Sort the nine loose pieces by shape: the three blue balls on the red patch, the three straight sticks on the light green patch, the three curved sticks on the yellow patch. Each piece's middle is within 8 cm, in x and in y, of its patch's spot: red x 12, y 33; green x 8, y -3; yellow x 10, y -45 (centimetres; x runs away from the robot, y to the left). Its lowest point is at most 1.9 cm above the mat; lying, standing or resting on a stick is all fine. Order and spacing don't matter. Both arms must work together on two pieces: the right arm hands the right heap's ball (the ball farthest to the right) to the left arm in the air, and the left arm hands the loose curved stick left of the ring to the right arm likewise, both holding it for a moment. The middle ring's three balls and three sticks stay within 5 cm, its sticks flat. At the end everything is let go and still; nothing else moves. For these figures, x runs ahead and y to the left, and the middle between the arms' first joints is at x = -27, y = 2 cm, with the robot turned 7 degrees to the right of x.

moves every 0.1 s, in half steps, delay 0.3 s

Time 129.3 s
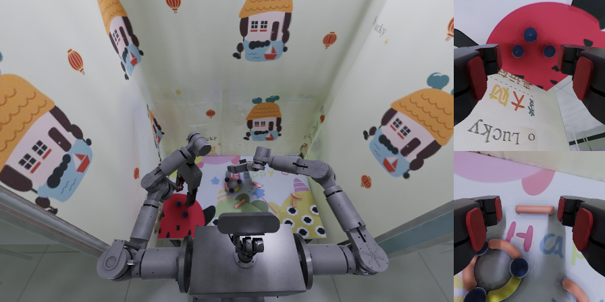C550 R517777444483580558596501526106e589654351 L433760377476595481556498418106e415678353

R506512507e500516504
hold
hold
hold
hold
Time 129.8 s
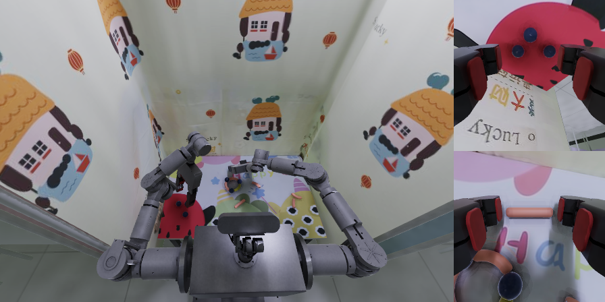C550 R519783449485579560597500524106e590664355 L433760377476595481556498418106e415678353

R499502502
hold
R499504502
R499504502
R499504502
R498502504
R500500500
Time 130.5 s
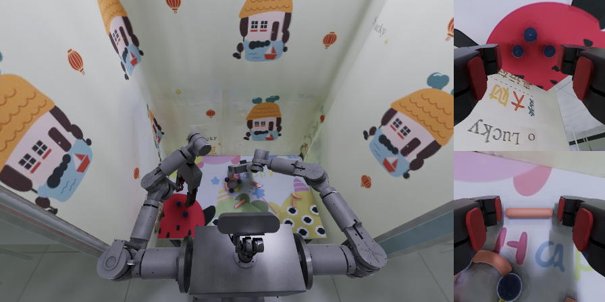C550 R519783449485579560597500524106e590665355 L433760377476595481556498418106e415678353

R500500500
hold
hold
R500500500500500500460
R500498500500500500460
R500498500500500500460
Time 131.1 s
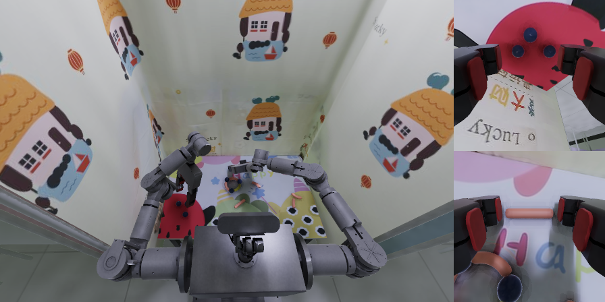C550 R519783450485579560597500524106e590665355 L433760377476595481556498418106e415678353

R500500500500500500460
R500500500500500500460
R500500500500500500460
R500490500500500500460
R500482500
